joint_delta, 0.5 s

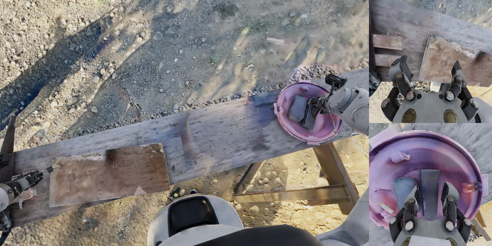R joints 13 -32 -72 -49 62 3 24, 417 -677 35, 30 -23 -93, -62 -79 0, 58. L joints 129 35 -74 -89 -49 -16 -8, 385 530 118, 41 -10 -91, 18 -96 19, 102. Camera 228 -2 904, 28 -7 -96, -24 -97 0

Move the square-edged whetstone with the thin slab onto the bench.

R472496508510511493489499 L500500500500500500500501
